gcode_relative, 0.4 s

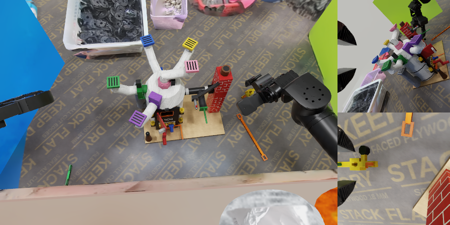R 627 -318 42, 46 2 -89, 73 56 39, 46. L 418 279 373, 61 -66 -44, 34 72 -61, 38. Camera 146 3 873, 42 0 -91, 0 -100 0

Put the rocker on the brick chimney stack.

T1 G91 G1 X4.1 Y-0.4 Z-8.9 A0.0 B0.0 C-0.1 S46.2
T2 G91 G1 X0.0 Y0.0 Z0.0 A0.0 B0.0 C0.0 S38.8
